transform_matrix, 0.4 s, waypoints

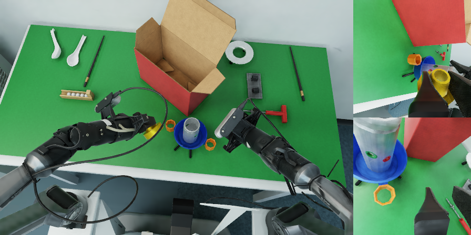R 270 -146 117, 62 35 -70, 74 -54 39, 37. L 228 97 170, 46 -60 -66, 15 -68 72, 31. Camera -30 1 861, 38 2 -93, 7 -100 0
right matrix: 0.243 0.742 0.625 0.270 0.764 -0.544 0.349 -0.146 0.598 0.392 -0.699 0.117; gripper: 0.037
left matrix: 0.876 0.147 0.460 0.228 0.428 -0.678 -0.597 0.097 0.224 0.720 -0.657 0.170; gripper: 0.031

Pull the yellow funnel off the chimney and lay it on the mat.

right matrix: 0.237 0.915 0.326 0.315 0.950 -0.289 0.122 -0.229 0.205 0.281 -0.938 0.094; gripper: 0.036
left matrix: 0.708 0.610 0.356 0.214 0.681 -0.456 -0.573 0.130 -0.187 0.648 -0.738 0.135; gripper: 0.000
